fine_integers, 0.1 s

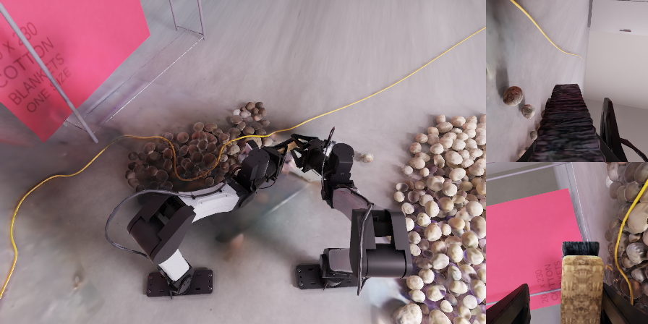R 376 -150 200, 81 57 -13, -21 8 -98, 48. L 346 -110 200, 74 -63 -23, 23 -9 97, 23. Camera -166 25 929, 55 0 -84, -4 -100 -2
37584,-14990,20041,-14555,9393,-5774,4752,34600,-11009,19991,16398,8409,5543,2266

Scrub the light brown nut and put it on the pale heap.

35106,-18488,17334,-16254,8987,-6300,4754,34592,-10921,20429,16293,8375,5564,0
